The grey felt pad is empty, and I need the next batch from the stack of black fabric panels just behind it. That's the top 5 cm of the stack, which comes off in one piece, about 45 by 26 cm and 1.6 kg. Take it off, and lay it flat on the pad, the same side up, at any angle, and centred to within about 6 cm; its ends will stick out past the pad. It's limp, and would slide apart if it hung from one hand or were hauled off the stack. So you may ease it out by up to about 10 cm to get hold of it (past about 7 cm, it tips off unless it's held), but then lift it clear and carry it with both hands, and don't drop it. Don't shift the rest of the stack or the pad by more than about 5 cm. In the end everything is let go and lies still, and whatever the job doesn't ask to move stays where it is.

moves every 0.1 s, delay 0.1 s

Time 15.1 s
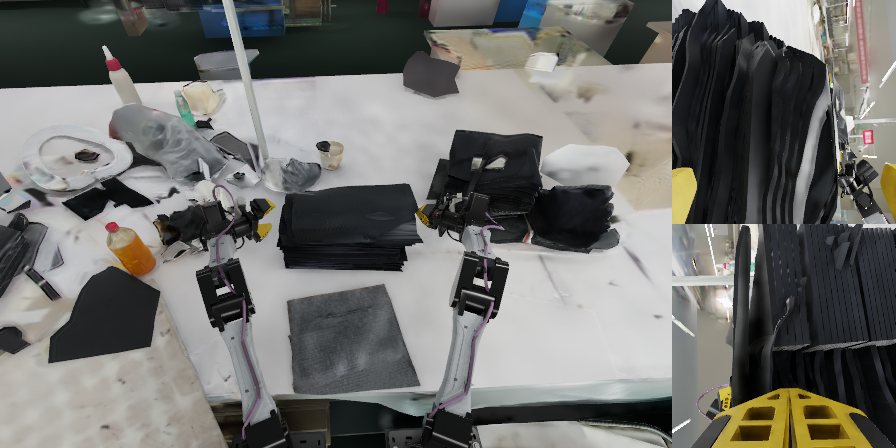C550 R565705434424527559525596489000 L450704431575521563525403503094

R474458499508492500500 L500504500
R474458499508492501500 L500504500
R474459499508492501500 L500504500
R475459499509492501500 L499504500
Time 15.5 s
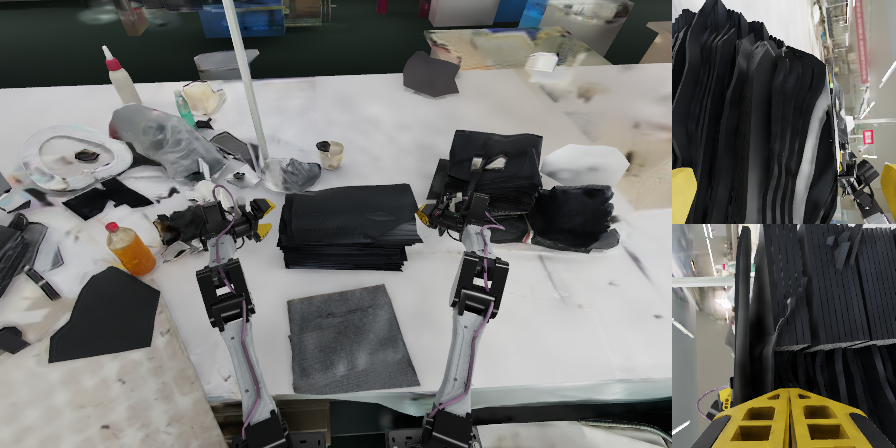C550 R565705434424527559526596488000 L450704431575521563525403503094

R475459499509492501500 L499504500
R475459499509492501500 L500504500
R475459499509492501500 L500504500
R475459499509492501500 L500504500
R475459499509492501500 L500504500
R475459499509492501500 L500504500
R475459499509492501500 L500504500
R475459499509492501500 L500504500
R475459499509492501500 L500504500
R475459499509492501500 L500503500
R475459499509492501500 L500503500
R475459499509492501500
R475459499509492501500
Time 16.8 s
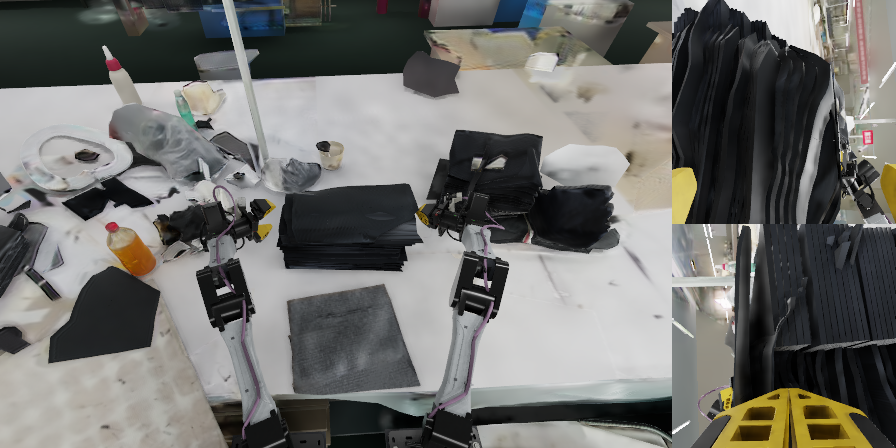C550 R565705434424527559526596488000 L450705431575521563525403503094

R475459499509492501500
R484469499509492501500
R492476499509492501500
R497482499509492501500
R502490498508493500500
R505502498504495501500
R511511496501498501540
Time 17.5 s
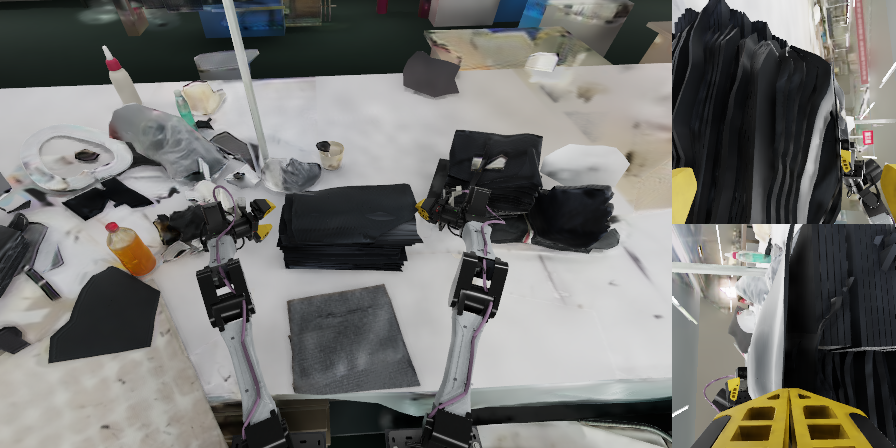C550 R564699435421523556526596497000 L450705431575521563525403503094

R514514496500499501540
R515514495500499501526
R517512496
R518511496
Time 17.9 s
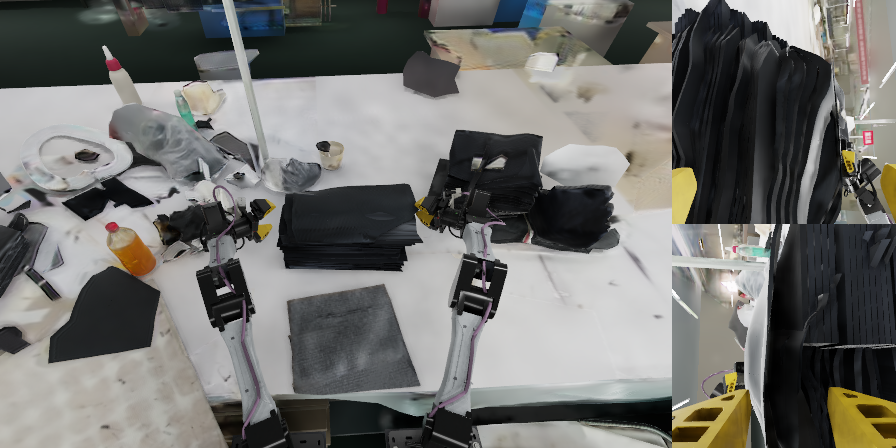C550 R564702434419523554526597497041 L450705431575521563525403503094

R517508497
R517505497502501500540
R520505496502502500540
R520505497502502500533
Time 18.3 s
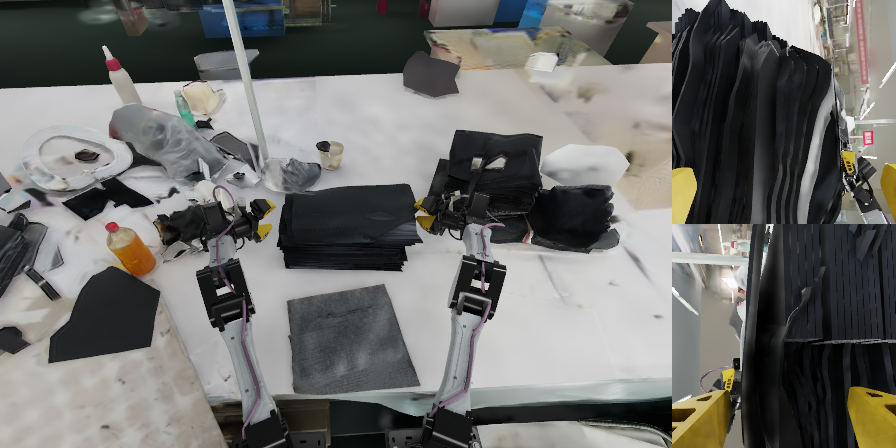C550 R564704433418523553525597497071 L450705431575521563525403503094

R519504497502502500514
R517504498501502500506
R515504498
R515503498
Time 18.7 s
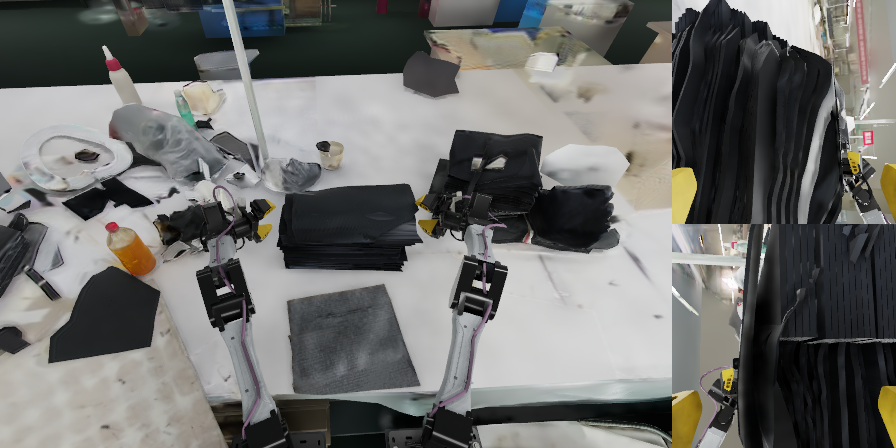C550 R566705433418523553525597497094 L450705431575521563525403503094

R515501499
R514500499
R510499500
R504498501
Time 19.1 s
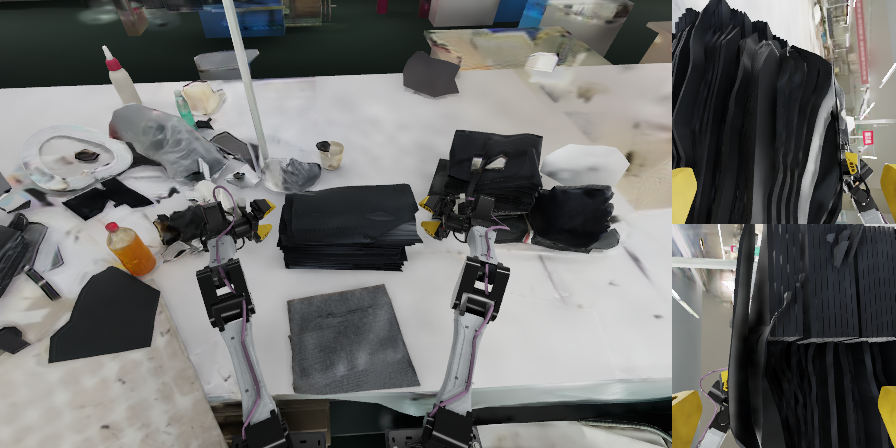C550 R569706432419523554525597496094 L450705431575521563525403503094

R498497501
R497498501
R498499501
hold
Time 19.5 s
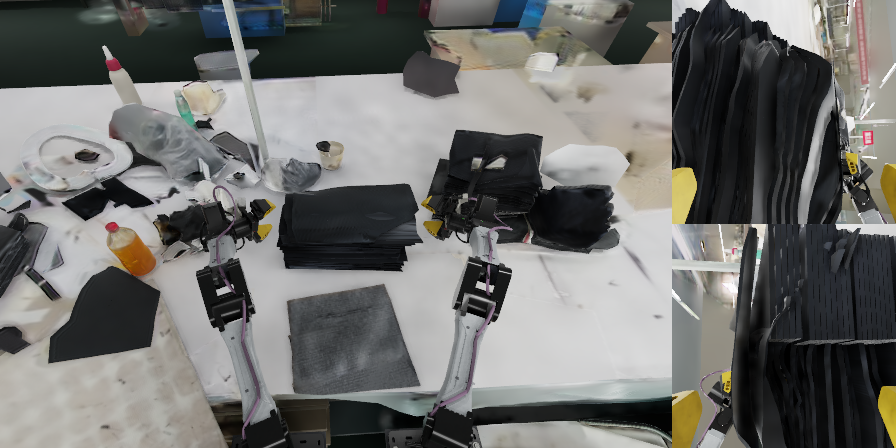C550 R570706433419522555525597497094 L450705431575521563525403503094

R489499502
R480500503
R478500502
R476489504
R481475507504502497500
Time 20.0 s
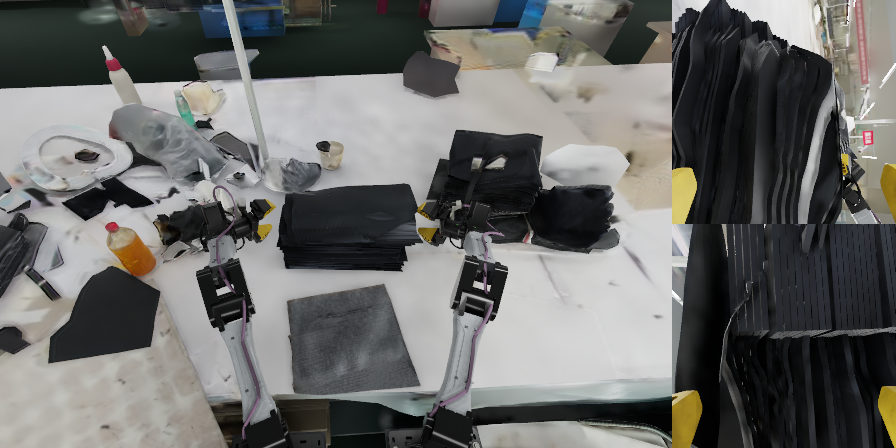C550 R567713432418522554523597494094 L450705431575521563525403503094

R478475507504501497500
R475475507503500497500
R472475507503499498500
R469476506503499498500
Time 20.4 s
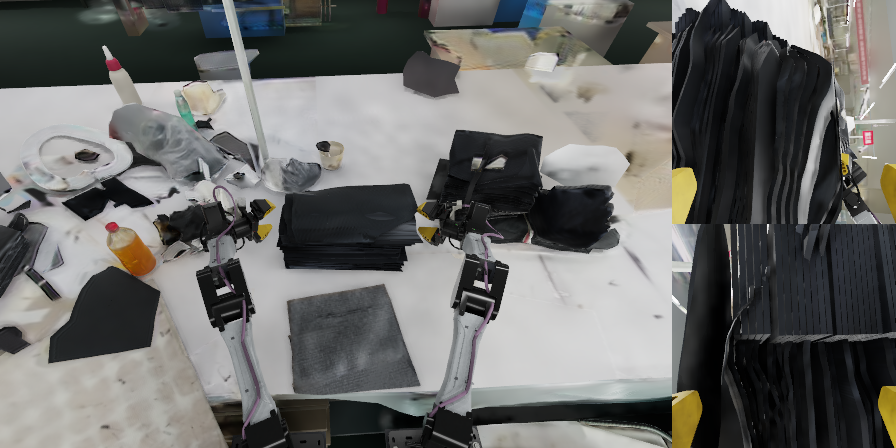C550 R567712432420522556524597495094 L450705431575521563525403503094

R467477506502498499500
R464477506502497498500
R464477506502497499500
R464477505502496499500
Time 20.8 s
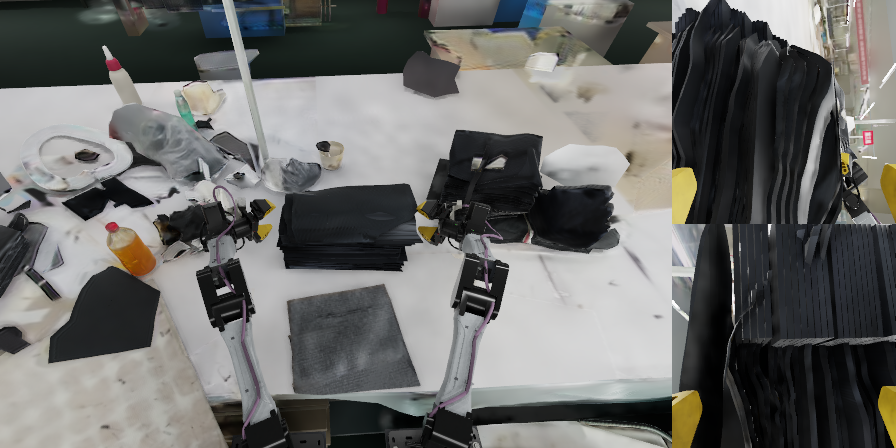C550 R567712433422523558524597495094 L450705431575521563525403503094

R464477505502496499500
R465478504502495498500
R465478504502495498500
R465478504502495498500
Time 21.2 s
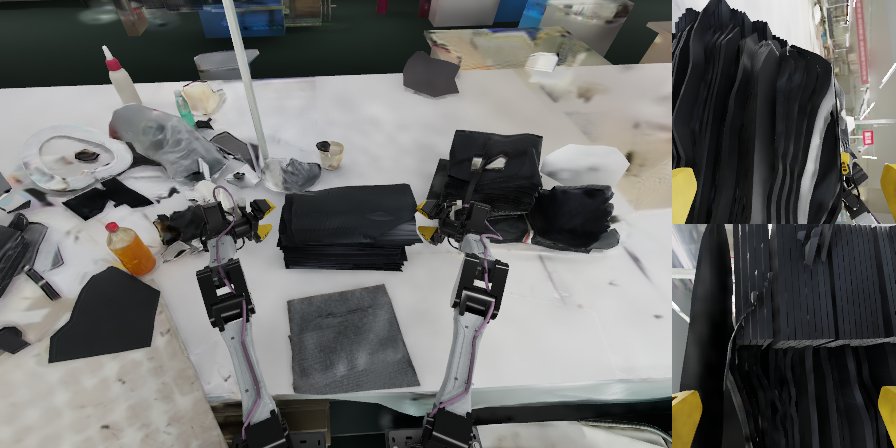C550 R567712433422522558524597494094 L450705431575521563525403503094

R465478504502495498500
R465478504502495498500
R465478504502495498500
R473476503502495498500
R479475503502495498500
R483474502503495498500
R487475502503495499500
R493482499501496500500
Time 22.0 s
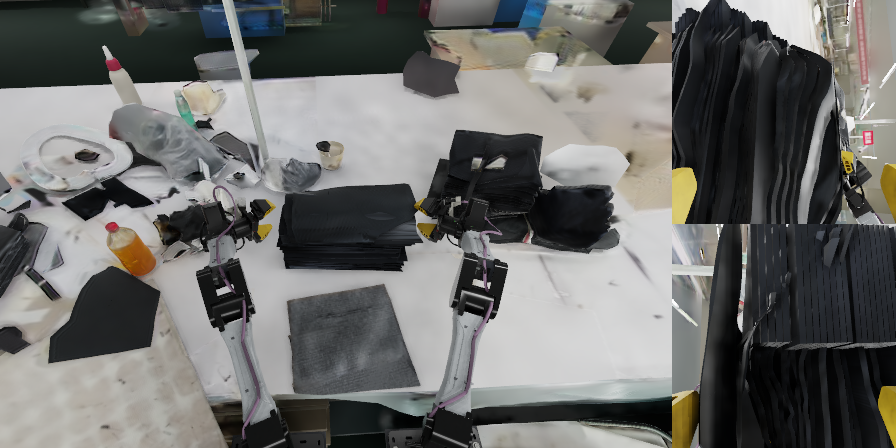C550 R564709434421523557525597496094 L450705431575521563525403503094

R503486498
R507492497
R510497496
R512499496
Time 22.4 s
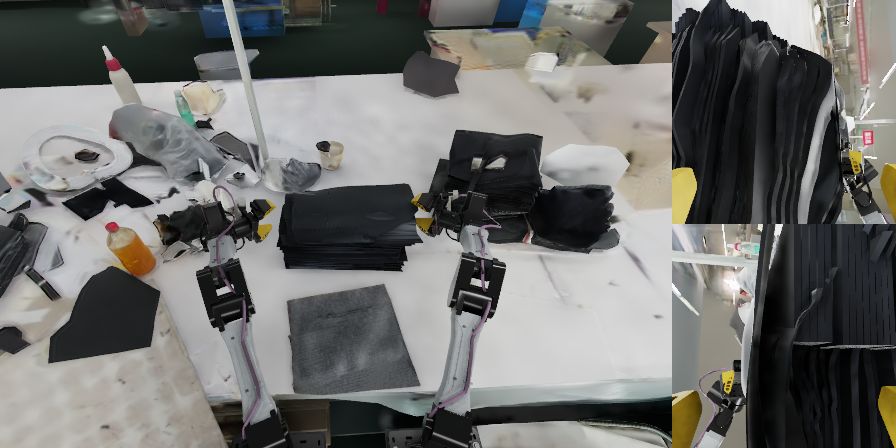C550 R563703434419521554526597500094 L450705431575521563525403503094

R511502497497501501500
R507505497497501501500
R503506497497501501500
R502505498
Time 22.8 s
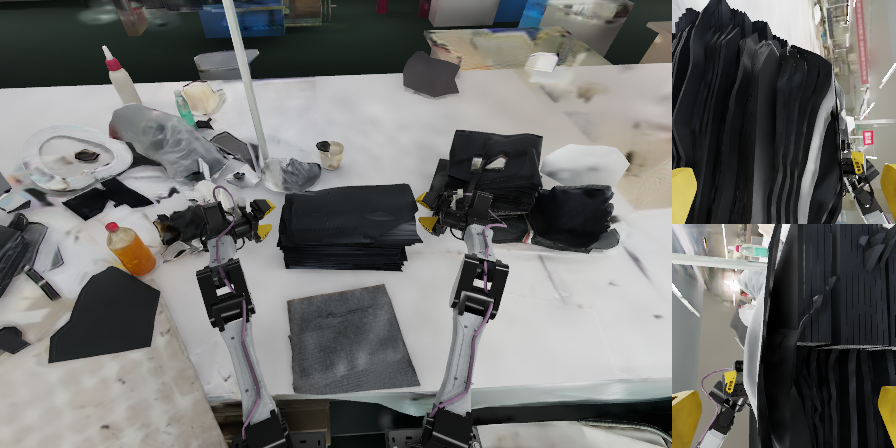C550 R566702434419521555526597500094 L450705431575521563525403503094

R502505498
R501505498
R501505498
R501505498
R501504498
R501502499
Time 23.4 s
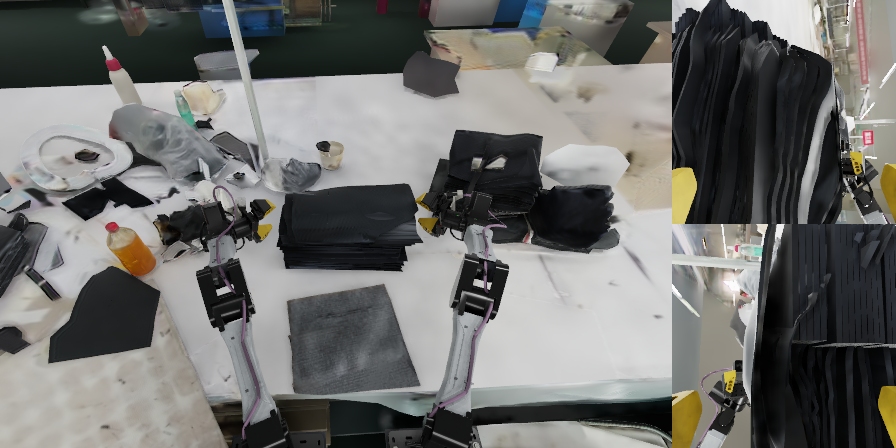C550 R566703433419522555525597499094 L450705431575521563525403503094

hold
hold
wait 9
R494499501
R488499501
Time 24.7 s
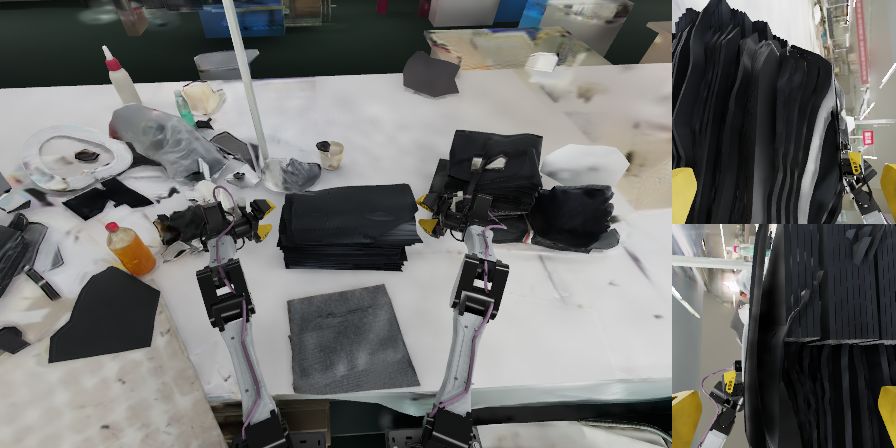C550 R566704433419522555524597497094 L450705431575521563525403503094

R483498502
R482489505503500498500
R480477508507499497500
R480475508507499497500
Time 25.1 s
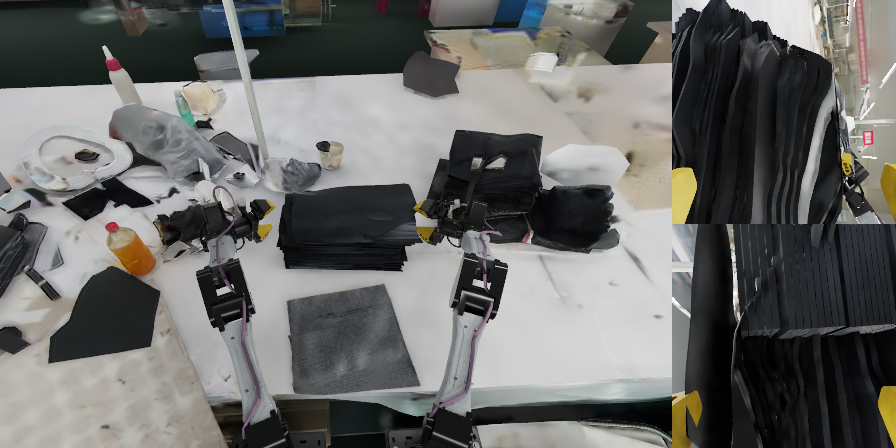C550 R563710432420524554523597491094 L450705431575521563525403503094

R482478506507499497500
R487479506507500497500
R490480506507500497500
R489481506507500497500
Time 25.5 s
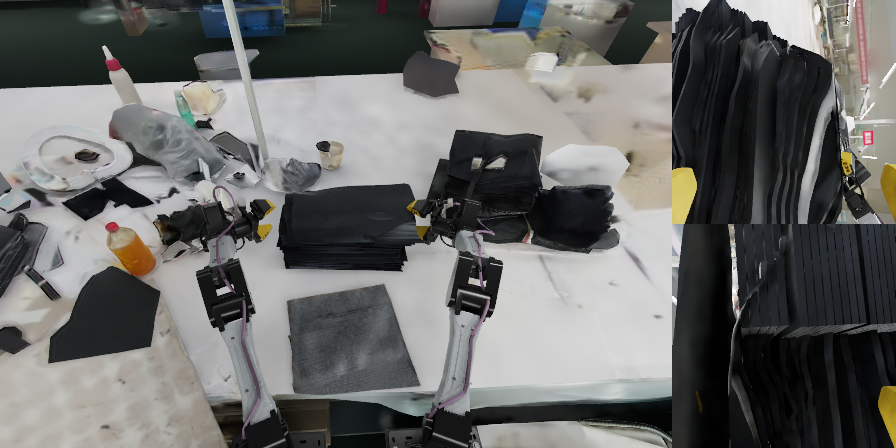C550 R560711432419524554523597492094 L450705431575521563525403503094

R488481505506500497500
R489481505506499497500
R490481505505499498500
R492481504505499498500
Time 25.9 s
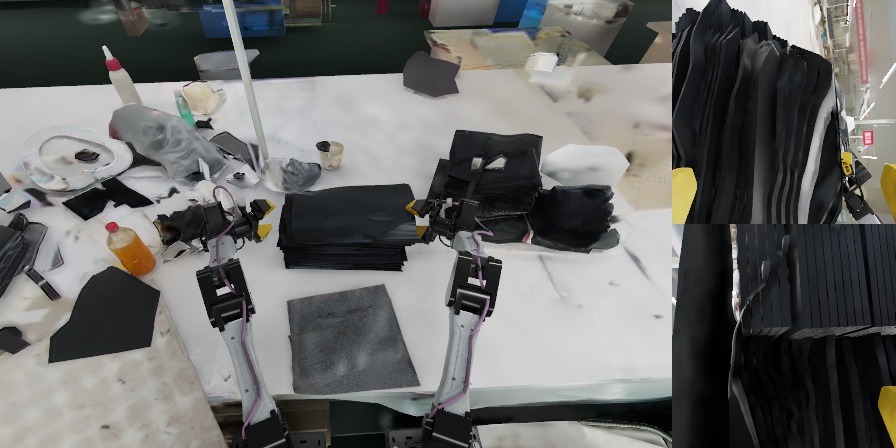C550 R559711432420524555523597493094 L450705431575521563525403503094

R493481504505499498500
R494481504506499498500
R494481504505499498500
R496483503505500498500
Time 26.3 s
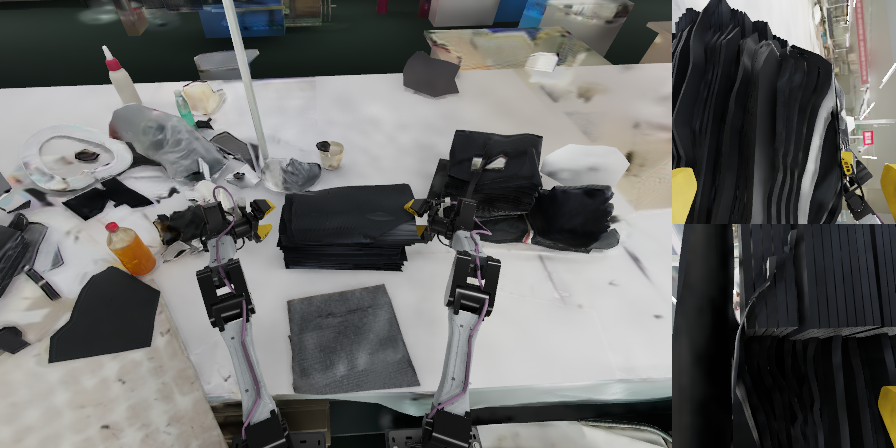C550 R557710433419523554524597494094 L450705431575521563525403503094

R500488502503500499500
R500491501503500499500
R499492501503499500500
R499492501503499500500
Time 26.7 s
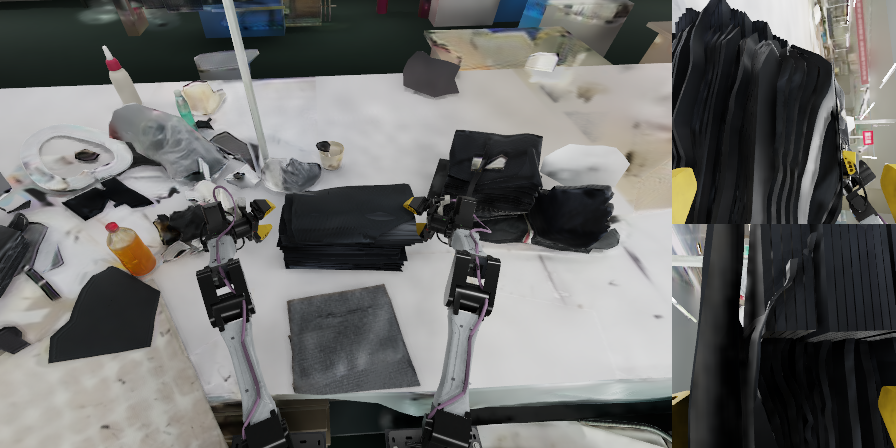C550 R557708433420524555525597494094 L450705431575521563525403503094

R499492501503499500500
R499492501503499499500
R499493501503499499500
R499493501503499499500
R499493501503499499500
R499493501503499499500
R499493501503499499500
R499493501503499500500
R500494501
R501495501503499500472
R502497501502499500472
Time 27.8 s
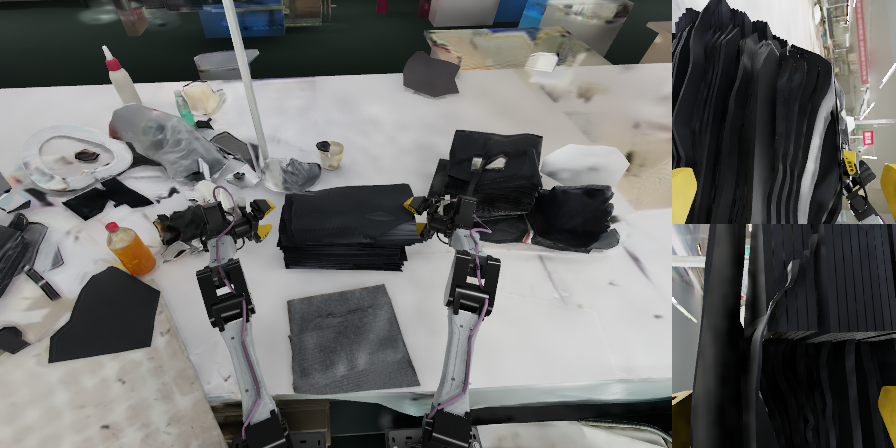C550 R558708434421524556525597494081 L450705431575521563525403503094

R500495500503498500460
R501509498498500501460
R499516497495500502460
R499517497495500502460
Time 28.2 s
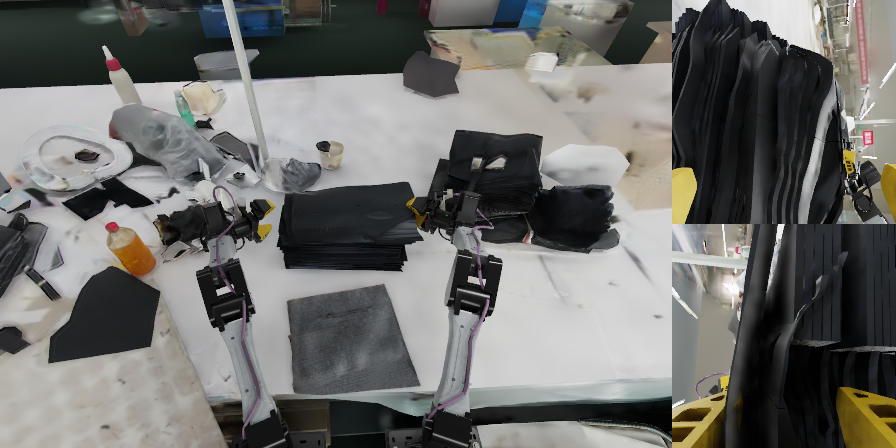C550 R558703435420521557527596501049 L450705431575521563525403503094

R499517497495500502460
R499517497495500502460
R500505497495500502490
R501493497495500502490
R501483497495500502490
R502474497495500502490
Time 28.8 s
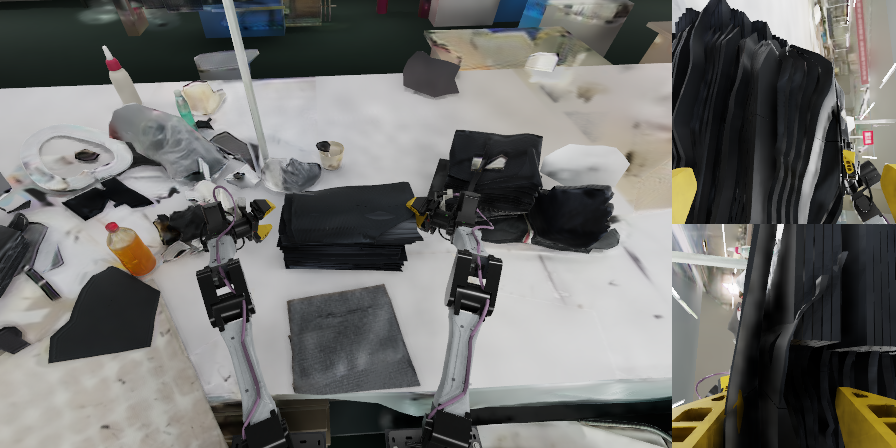C550 R558703434420521556527596501049 L450705431575521563525403503094

R502472497495500502490
R502470497496500503490
R502472497496500503490
R502474497496500503490
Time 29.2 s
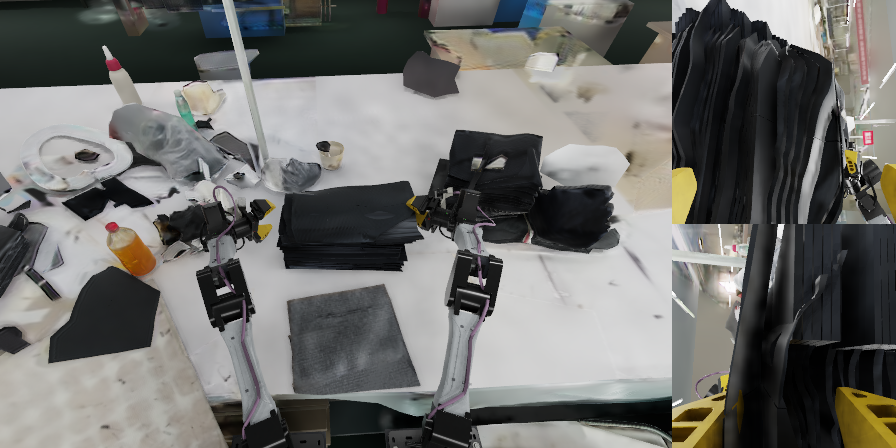C550 R558702434420523556528596500048 L450705431575521563525403503094

R502474497497500503490
R502476498497500503490
R502476498497501504490
R502476498497501504490
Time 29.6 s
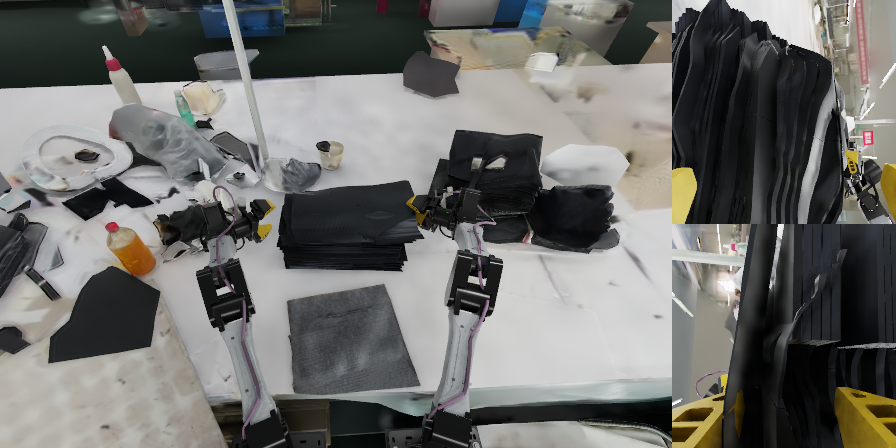C550 R558701434420524555528596500048 L450705431575521563525403503094

R502478498497501504490
R502480498498501503490
R502483499499500503490
R502488500
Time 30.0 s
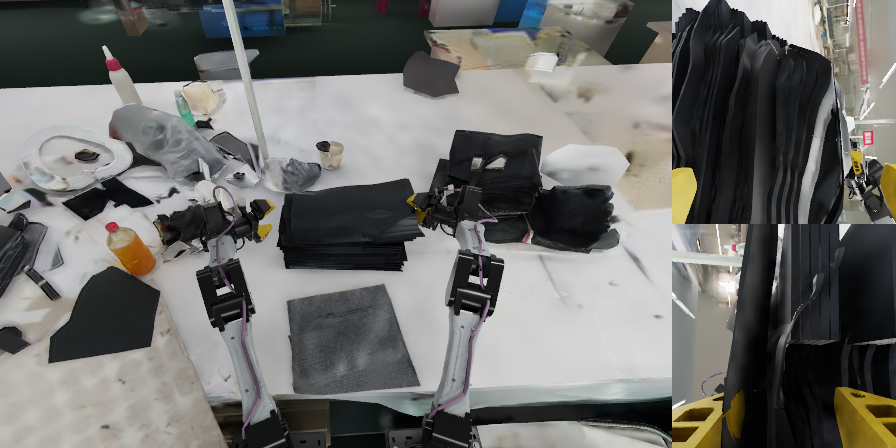C550 R557697434420524555527596498047 L450705431575521563525403503094

R501494500
R500498500
hold
hold
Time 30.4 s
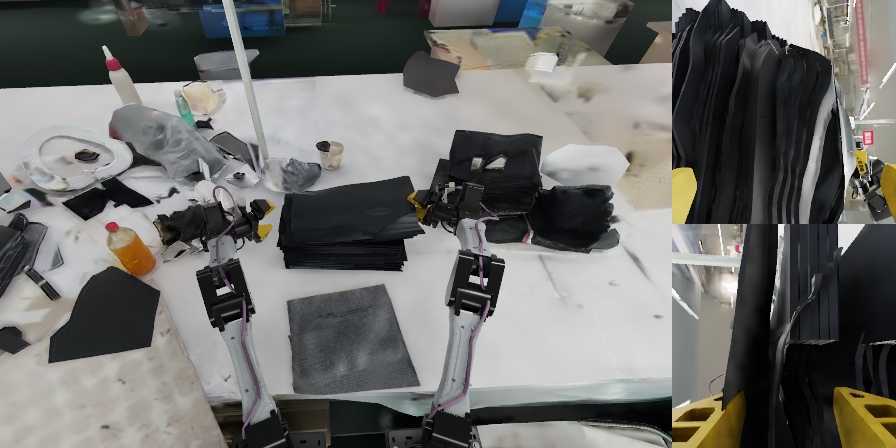C550 R557695434420523555526597497046 L450705431575521563525403503094

R493499499500498500490
R485499499500496500490
R478498499500494500490
R472499499501493500490
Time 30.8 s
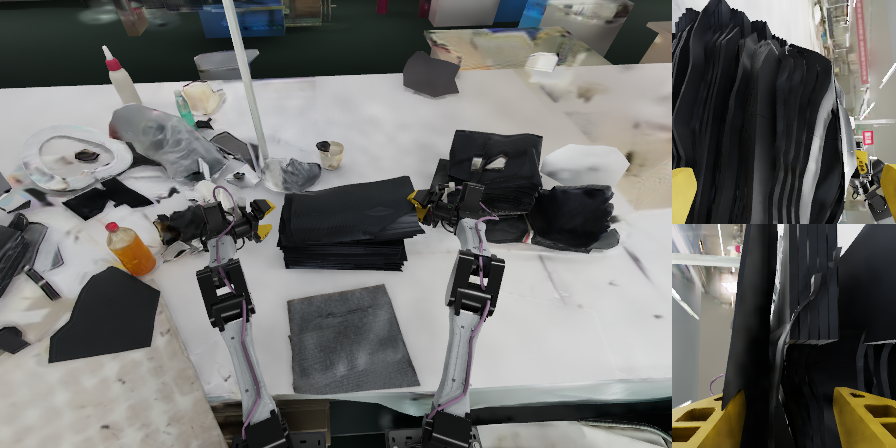C550 R557695434420523555526597497046 L450705431575521563525403503094

R472501498501493500490
R468505498500493500490
R463505498500493500490
R460505498500493500490
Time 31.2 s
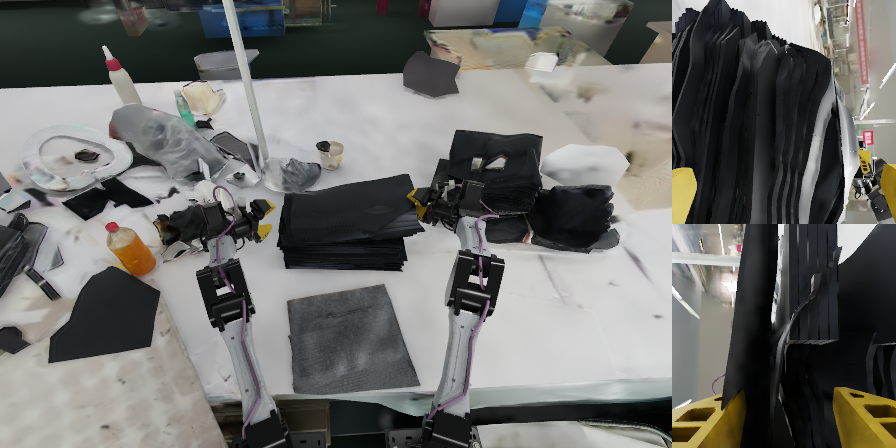C550 R557693434419523555526597497046 L450705431575521563525403503094

R459505497500493500490
R459505496500494500490
R462506496500494500490
R464506497501494500490
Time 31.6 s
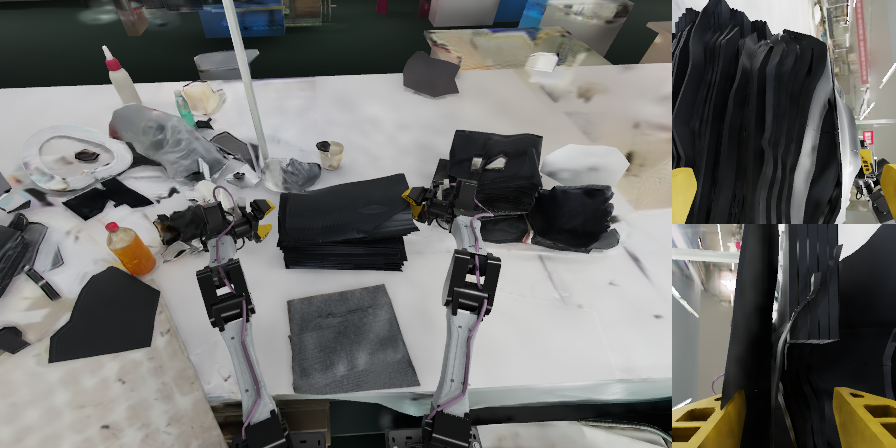C550 R552693434419523554526597497046 L450705431575521563525403503094

R466506497502494500490
R468507497501494500490
R471507497502494500490
R472507497502494499490
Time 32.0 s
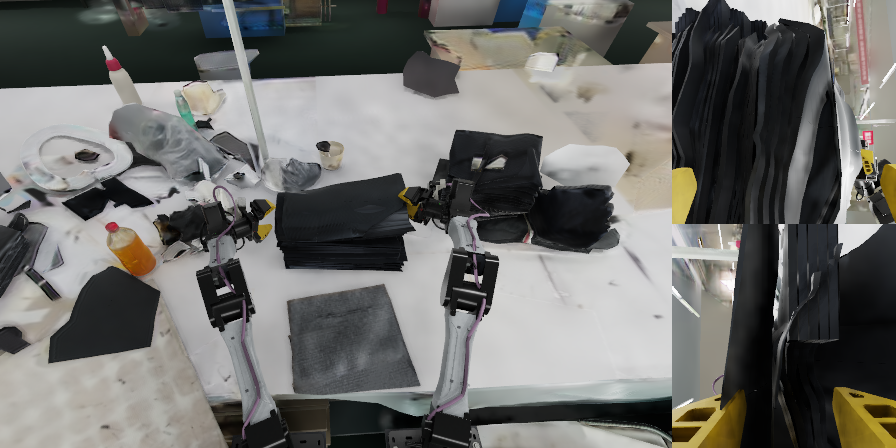C550 R550693434419523554525597496046 L450705431575521563525403503094

R472507497502494499490
R472507497502494499490
R472507497502494499490
R472507497502494499490
R474507497502494499490
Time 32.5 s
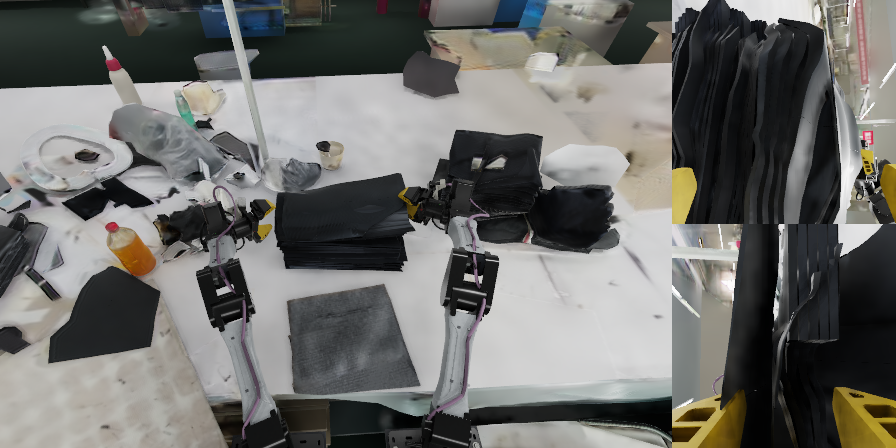C550 R550692434419523554525597496046 L450705431575521563525403503094

R474507497501494499490
R470507497502494499490
R467507497502494499490
R465507497502494499490
R465507497501494499490
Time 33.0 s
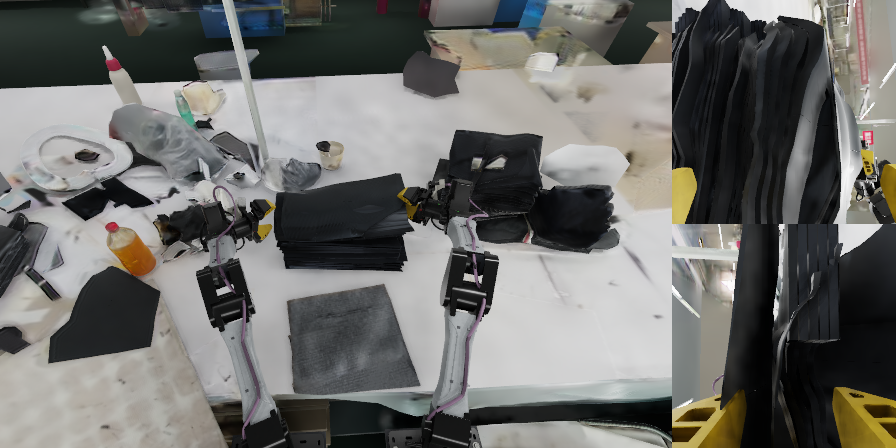C550 R548693434419523554525597496046 L450705431575521563525403503094

R468506497501494500490
R472506496501495500490
R477506496502495500490
R480506496502496499490
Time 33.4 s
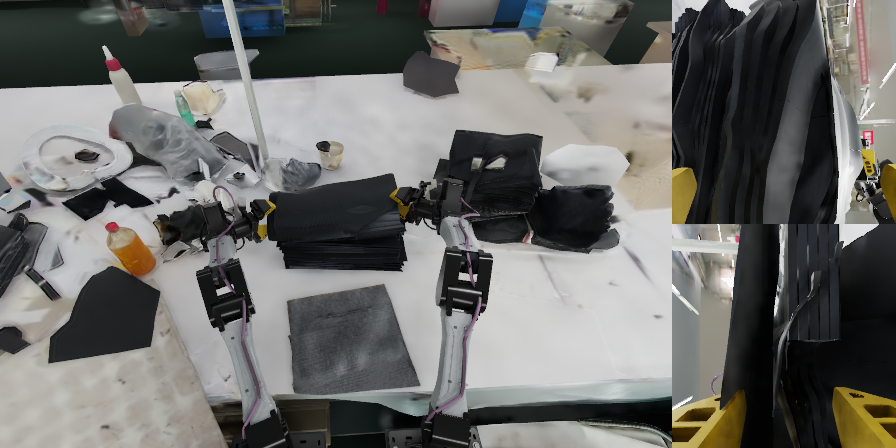C550 R543693434418523553525597496046 L450705431575521563525403503094

R482505497502496499490
R483506497502496499490
R483505497502496499490
R483505497502495499490
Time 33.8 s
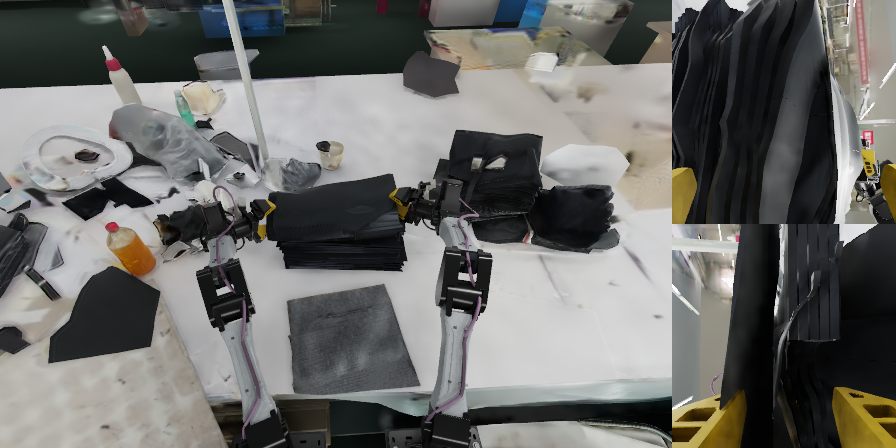C550 R543693434418523553525597496046 L450705431575521563525403503094

R485505497502496499490
R487504497502496499490
R490504497502496500490
R493503497502497500490
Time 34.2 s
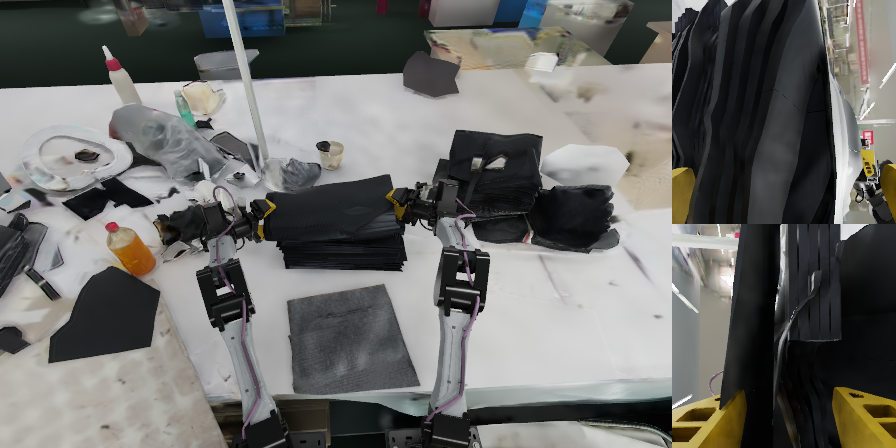C550 R540694434418524552526597496046 L450705431575521563525403503094

R496502498502497500490
R497501498502497500490
R498500498502498500490
R498500498
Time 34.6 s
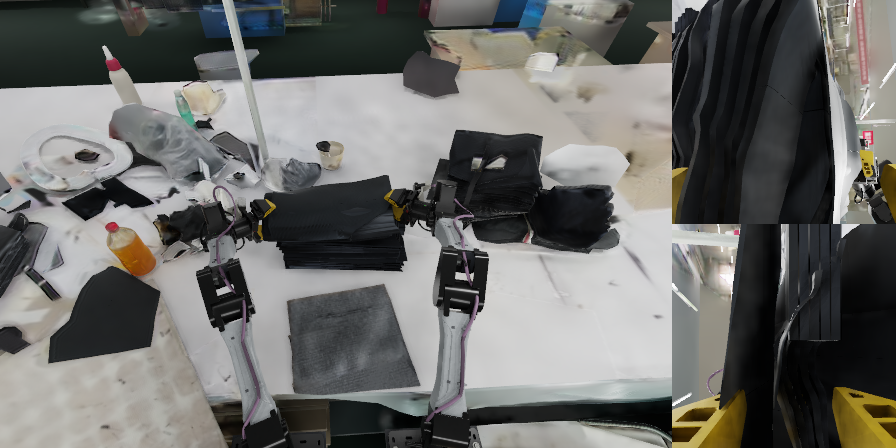C550 R539694434418524551526597497046 L450705431575521563525403503094

R499500498 L500500500500500500460
R498500498 L500500500500500500460
R498499499 L500499500500500500460
L502494500502502501460
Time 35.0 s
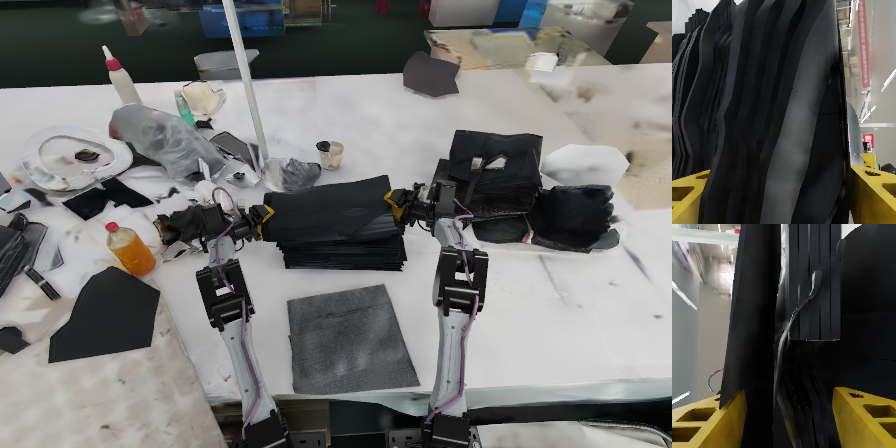C550 R539694434417523551526596498046 L449707431574522563525403505057

L502494500502502501460
L502494500502501501460
L502494500502501500460
R500499499 L502487500
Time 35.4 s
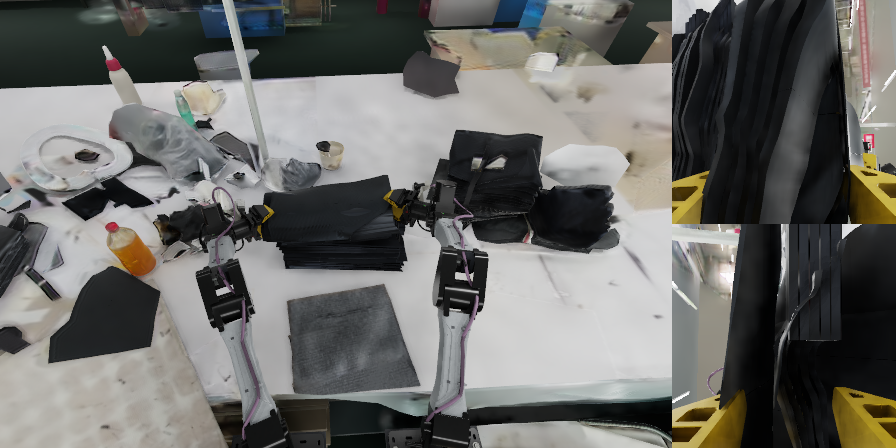C550 R539694434417523551526596498046 L449707431574523563525403505055

R501499499 L502479500
R501496499 L502468500
R502493499 L502458500
R502492499 L502455500
R502490499 L502451500
R503487499 L503448500
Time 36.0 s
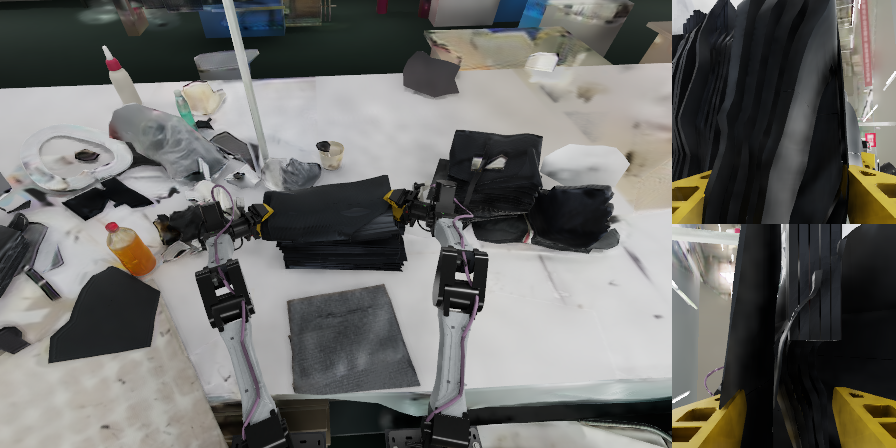C550 R539694433417523551526597498046 L448705431574523563526404505053

R503486499 L503446500
R503484499 L503445500
R503483500 L504445499
R503482500 L504445499
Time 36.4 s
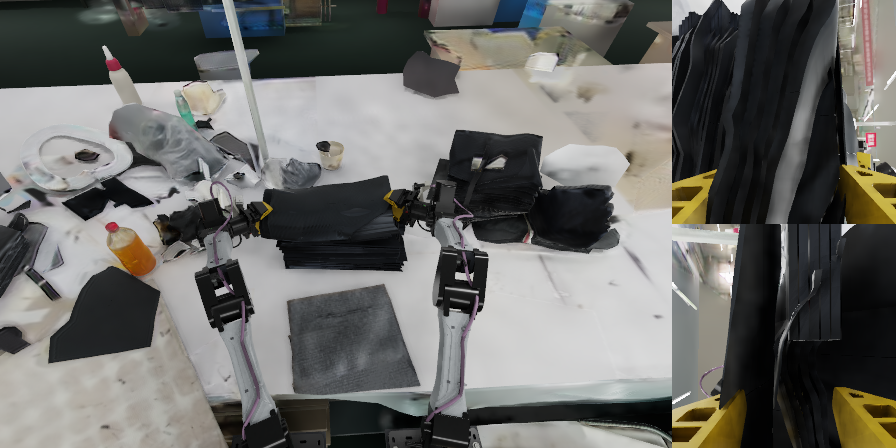C550 R539694433417524551526597497046 L448702431574524563526404506051

R503480500 L504444499503501499490
R503480500 L504442500503501499490
R503479500 L504442500504500499490
R503478501503499500490 L505450499504500499490
